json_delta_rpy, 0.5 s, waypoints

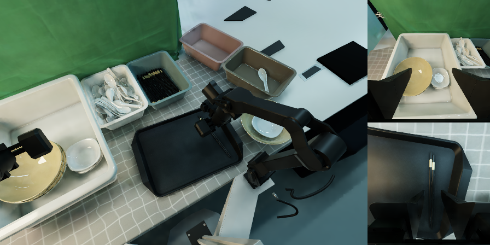R 251 -272 63, 22 1 -97, 4 -100 0, 34. L 347 306 304, 76 -1 -65, 1 -100 2, 86. Camera -27 27 745, 44 -25 -86, -49 -87 0

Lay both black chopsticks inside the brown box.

{"right": {"position": {"x": 0.6, "y": -0.3, "z": -7.3}, "rotation": {"roll": 0.0, "pitch": 0.0, "yaw": -0.6}, "grip": 0.31}, "left": {"position": {"x": 0.1, "y": 0.0, "z": 0.2}}}
